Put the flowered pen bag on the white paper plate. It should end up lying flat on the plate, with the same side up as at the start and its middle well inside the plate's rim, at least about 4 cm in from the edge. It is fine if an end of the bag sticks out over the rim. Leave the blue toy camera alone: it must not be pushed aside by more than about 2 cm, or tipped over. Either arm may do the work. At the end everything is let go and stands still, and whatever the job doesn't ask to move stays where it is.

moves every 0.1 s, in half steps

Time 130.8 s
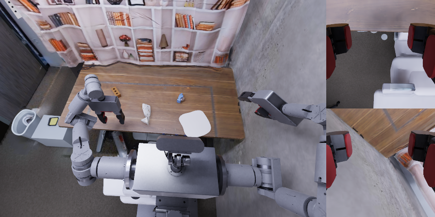C559 R620699374504581558423465554106e608626244 L410775384500600499600500492106e372712357

L514500509503498500500
R494506497 L528500518508496500500
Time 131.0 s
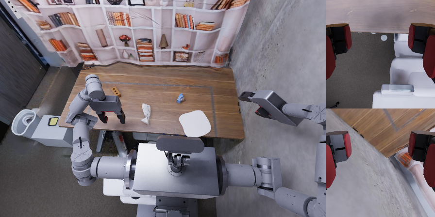C559 R620699374504581558423465554106e608626244 L411775385500600501600500493106e372712357

R494506497 L554500535516494499500e507478510
R496504498 L573498547520492501500e515470516
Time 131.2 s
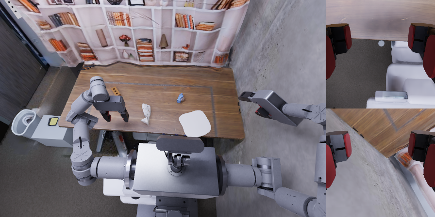C559 R620699374504581558423465554106e608626244 L418775389500600507600501496106e375710359

L591494555523492501500
L601492562525490501500
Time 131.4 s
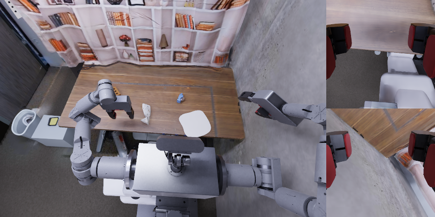C559 R620699374504581558423465554106e608626244 L428774395498599515600502499106e381708362

L606492565527490500500
L602494564527490500500
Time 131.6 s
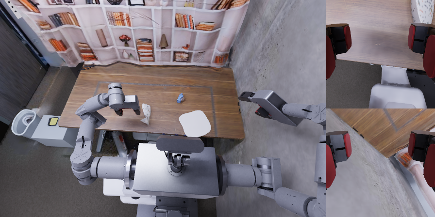C559 R620699374504581558423465554106e608626244 L439774403497597525600502503106e390708365

L602496564528490501500
L603500565528490501500
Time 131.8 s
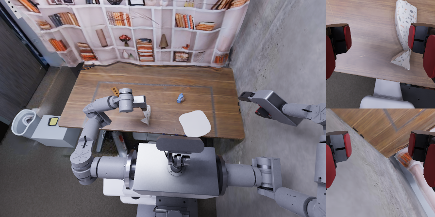C559 R620699374504581558423465554106e608626244 L450774409495593535600503507106e400709368

L595508559528490501500e605544502
L584516553528490501500e602560493
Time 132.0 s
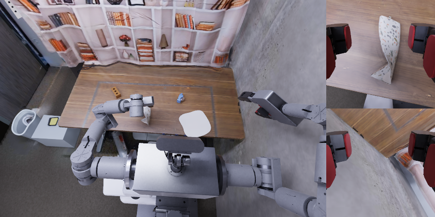C559 R620699374504581558423465554106e608626244 L460774416493589546599502511106e410712368

L561520534521492499500
L537520523516494499500
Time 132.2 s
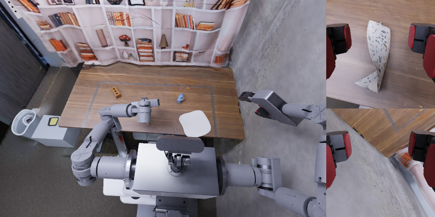C559 R620699374504581558423465554106e608626244 L466776419492585552599502513106e417717367

L517512509506496500500e526530490
L503502503
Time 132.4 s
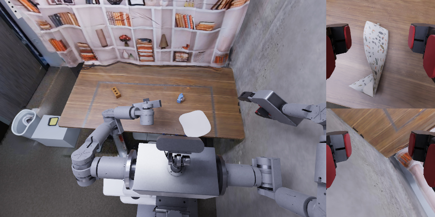C559 R620699374504581558423465554106e608626244 L467778420491584553599502514106e420720366

hold
hold
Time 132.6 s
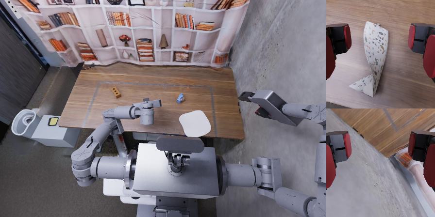C559 R620699374504581558423465554106e608626244 L467778420491585553599502514106e420720366

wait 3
L494514503
L488528505501496499500
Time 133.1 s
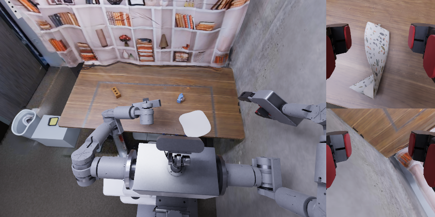C559 R620699374504581558423465554106e608626244 L466779421491584553599501515106e419721365

L487554512e495558480
L491574519499494499500e494570473
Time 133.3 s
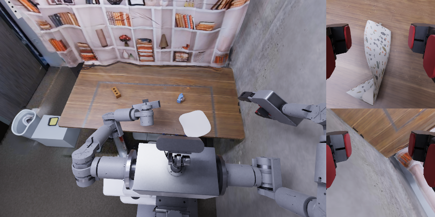C559 R620699374504581558423465554106e608626244 L465786422490584553599501517106e418727363

L492572518
L494562517
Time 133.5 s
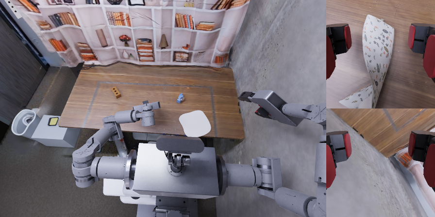C559 R620699374504581558423465554106e608626244 L464793424490585552598500519106e417732361

L495546513e500546476
L497532508e511548474
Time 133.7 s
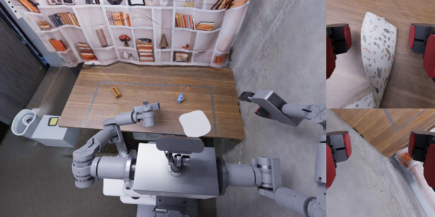C559 R620699374504581558423465554106e608626244 L464797426489585552598501518106e417736359

L498526504
L500516506
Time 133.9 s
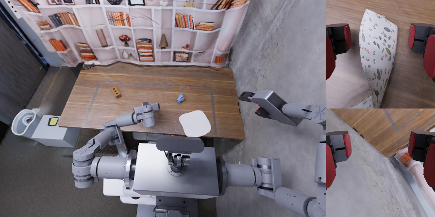C559 R620699374504581558423465554106e608626244 L464799426490585552598501518106e417739357

L500508503e509518486
Le510516488
